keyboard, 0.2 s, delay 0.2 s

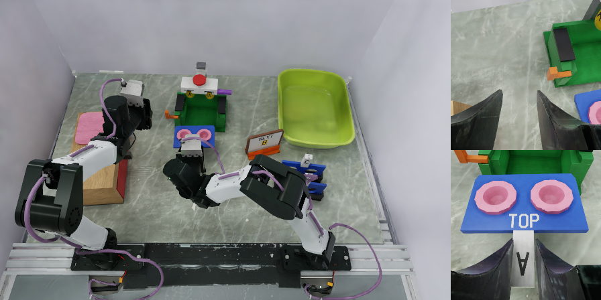R -73 875 509, -1 22 98, 100 -3 2, 22. L -237 797 614, 17 35 92, 98 0 -18, 41. Camera 946, 3 86 51, 100 -4 0

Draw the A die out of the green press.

R> d10 f11 s16 k2 q3 x22 L> x1
